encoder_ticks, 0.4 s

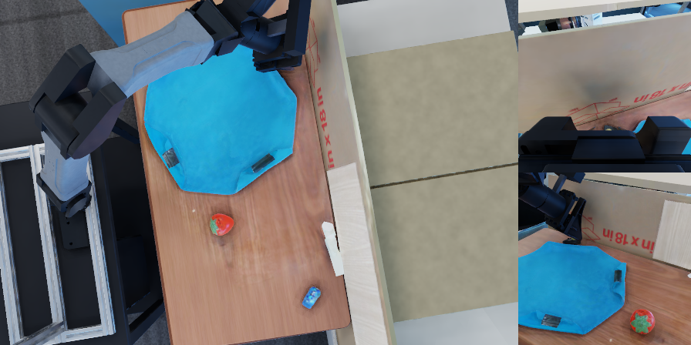R joints 32 117 81 -17 34 36, 449 192 23, 72 -21 -66, -27 -96 1, 44. Camera 347 -86 1052, 1 7 -100, 99 -16 0
2411,3379,2967,1860,2437,2454,44

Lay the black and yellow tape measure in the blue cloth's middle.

2405,3380,2959,1864,2426,2445,45
